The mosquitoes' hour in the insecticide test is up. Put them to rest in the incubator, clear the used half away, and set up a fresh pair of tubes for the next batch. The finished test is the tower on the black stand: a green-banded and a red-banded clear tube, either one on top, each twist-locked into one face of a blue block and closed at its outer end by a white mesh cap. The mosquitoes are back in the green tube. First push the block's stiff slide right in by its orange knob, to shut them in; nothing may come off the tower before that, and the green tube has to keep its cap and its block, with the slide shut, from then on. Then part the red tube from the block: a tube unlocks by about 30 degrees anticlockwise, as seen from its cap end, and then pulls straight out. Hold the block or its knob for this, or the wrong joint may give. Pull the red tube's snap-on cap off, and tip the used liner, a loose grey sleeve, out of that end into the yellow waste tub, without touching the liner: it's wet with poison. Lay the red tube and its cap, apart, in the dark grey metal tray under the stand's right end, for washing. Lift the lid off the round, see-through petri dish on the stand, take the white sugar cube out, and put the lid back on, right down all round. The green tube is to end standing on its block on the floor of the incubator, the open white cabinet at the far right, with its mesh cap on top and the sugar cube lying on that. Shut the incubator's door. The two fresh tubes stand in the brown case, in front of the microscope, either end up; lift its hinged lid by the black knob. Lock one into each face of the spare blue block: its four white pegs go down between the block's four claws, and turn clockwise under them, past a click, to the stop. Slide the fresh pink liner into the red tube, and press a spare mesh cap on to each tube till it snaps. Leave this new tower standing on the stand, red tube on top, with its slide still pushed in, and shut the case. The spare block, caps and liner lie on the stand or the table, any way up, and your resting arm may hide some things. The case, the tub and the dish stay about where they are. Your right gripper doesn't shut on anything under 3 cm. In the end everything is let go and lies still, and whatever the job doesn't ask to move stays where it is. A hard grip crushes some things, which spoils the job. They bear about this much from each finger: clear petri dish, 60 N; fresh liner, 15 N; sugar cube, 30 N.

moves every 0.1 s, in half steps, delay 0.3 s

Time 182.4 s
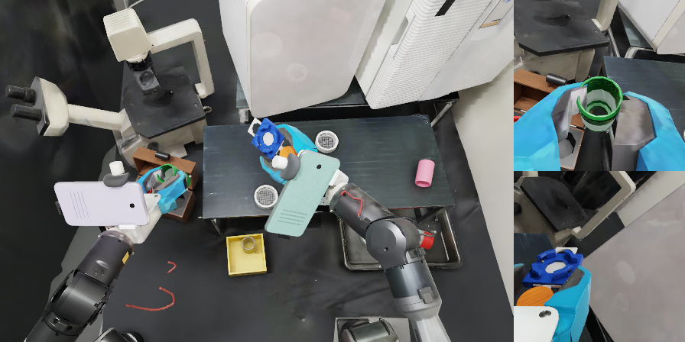C567 R505652329448540575539433563063 L453662320522545587595469492033

R469522510499512494490 L561438513511486455490
R478510514501510498490 L544452510510490468490
R475508515504508501490 L537456510509492472490
R474510514506506502490 L532462510510494475490
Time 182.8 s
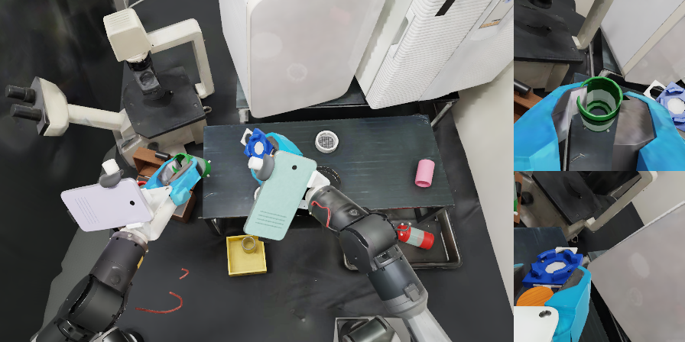C567 R499657327455549575539435565063 L465652322525533591583445497033

R469512510508506503490 L533464508510494475490
R473516511506504502490 L533474508508496481490
R479518510 L530484509506498487490
R482514509 L526490508504498491490
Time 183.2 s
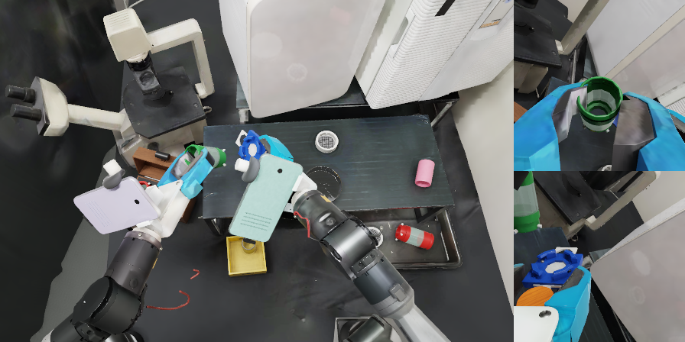C567 R497658327458547577541434563063 L469648323525527593576436499033

R483512508 L524492507506500492490
R483512508 L519490503504500493490
R486510507 L517492504505500496490
R488510507 L517500504
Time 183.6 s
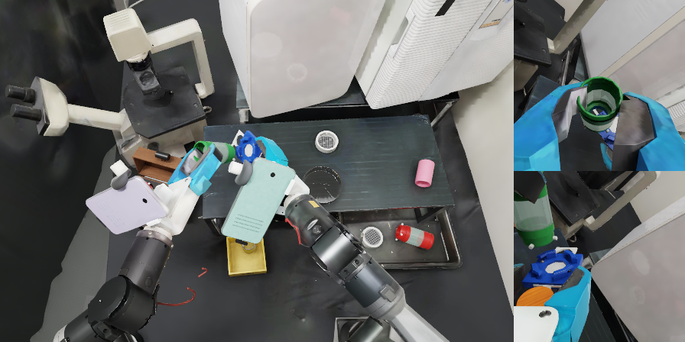C567 R495659327459546579543433561063 L473648325524525594573432500033

R488510507 L518502505
R488508507 L514502505
R488508507 L511502502
R491506506 L508500498
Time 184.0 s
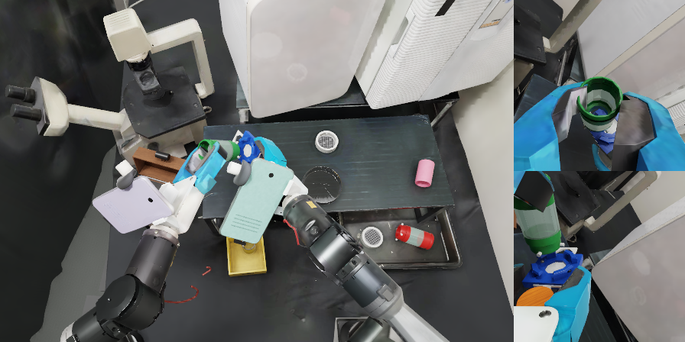C567 R495660328459546579543433561063 L475648326524524594572430499033

R495504504 L507498497
L506498499
L506498499
hold
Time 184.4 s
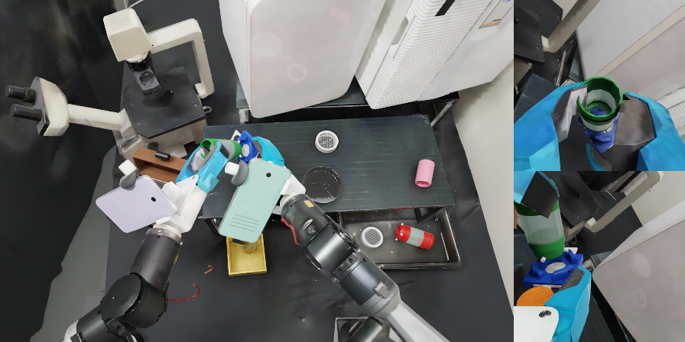C567 R493661328458546579542433561063 L476648326524524594572430499033

hold
hold
hold
hold
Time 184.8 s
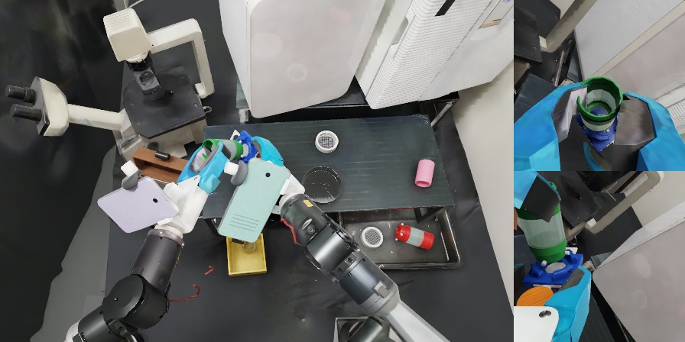C567 R493661328458545579542433561063 L477648326525523594572430498033

L501498498498500496490
L504496498496498492490
L506496499496498492490
L504496501496498492490
L502500501496498495490
L500502500496498495490
hold
L499502502
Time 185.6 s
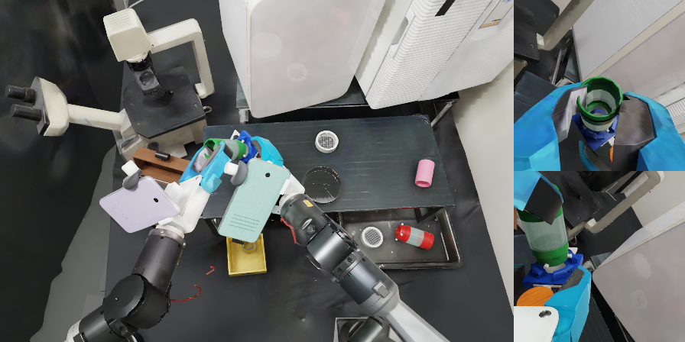C567 R493661328458545579542433561063 L478647326525523594570429498033

L501502503
hold
L501502503
hold
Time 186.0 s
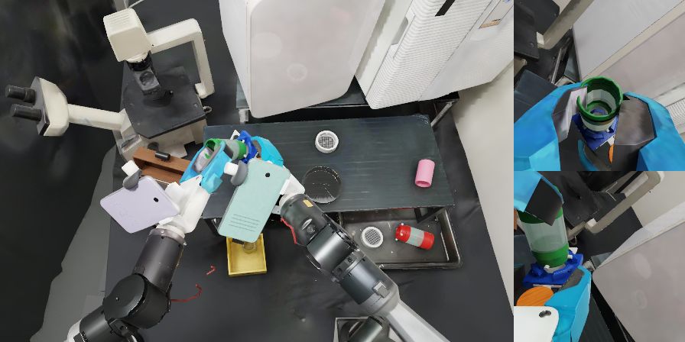C567 R493661328458545579542433561063 L478648326525523594570428499033

L503502502
L505504503
L508506506
L510508507
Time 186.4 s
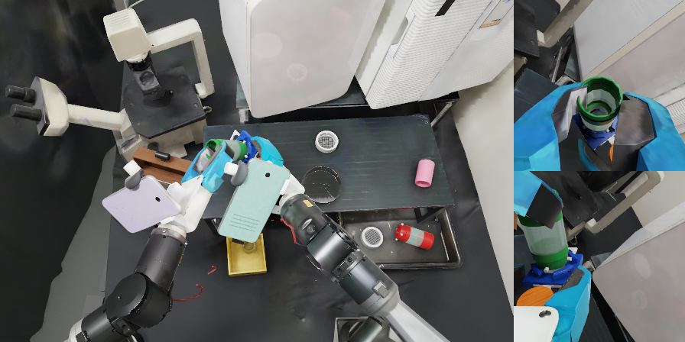C567 R493661328458545579542433561063 L478648326525524594569428500033

L511508505
L509506504
L506504502
L503502502
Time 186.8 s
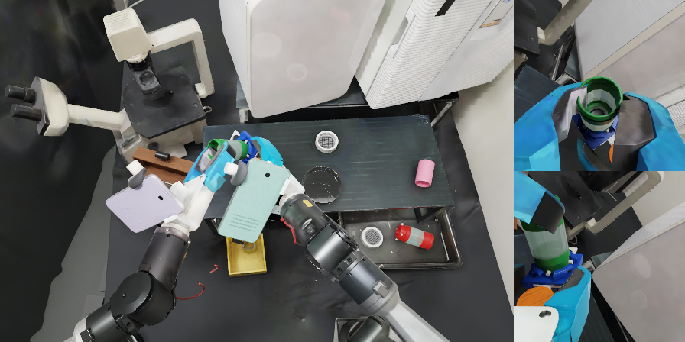C567 R493661328458545579542433561063 L480650327525524594568427501033

L503502502
L502502501
L503502502
L503502502
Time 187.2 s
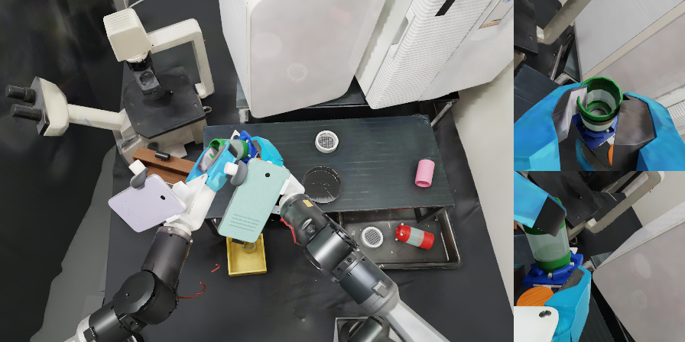C567 R493661328458545579542433561063 L480650327524524594568427501033

L502502501
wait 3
R500500500498498499490 L501502498503502502490
R500498500497494498490 L501502498505506503490
R500496500491490496490 L501502498512512508490
R497488501488486497490 L499494497519518508490
